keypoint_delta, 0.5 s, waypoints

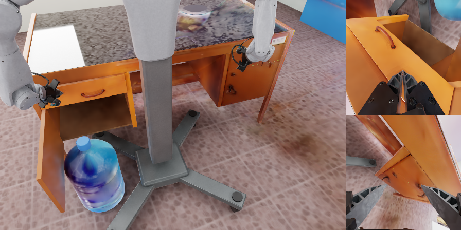R 378 677 1123, 1 67 74, 51 -64 57, 82. L -526 695 878, 16 59 79, -58 71 -40, 0. Camera 596, 0 69 72, 100 0 0

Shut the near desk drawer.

R500500500498503497502497503 L493498516499498503499498503
